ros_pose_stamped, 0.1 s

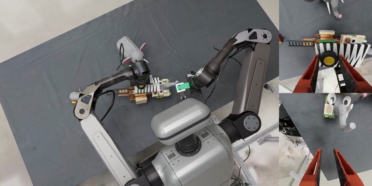R 243 -209 230, 9 0 -100, 95 -30 8, 31. L 382 2 221, 1 -1 -100, -41 -91 1, 44. Camera 151 139 1281, 18 -10 -98, -49 -87 0
right_pose: {position: {x: 0.2426, y: -0.2093, z: 0.2301}, orientation: {x: 0.806, y: 0.591, z: 0.036, w: 0.024}}
right_gripper: {position: 0.0307}
left_pose: {position: {x: 0.3820, y: 0.0024, z: 0.2208}, orientation: {x: 0.978, y: -0.207, z: 0.007, w: 0.005}}
left_gripper: {position: 0.0438}

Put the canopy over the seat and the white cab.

right_pose: {position: {x: 0.2426, y: -0.2092, z: 0.2303}, orientation: {x: 0.806, y: 0.591, z: 0.037, w: 0.025}}
right_gripper: {position: 0.0298}
left_pose: {position: {x: 0.3821, y: 0.0033, z: 0.2180}, orientation: {x: 0.978, y: -0.206, z: 0.007, w: 0.003}}
left_gripper: {position: 0.0310}
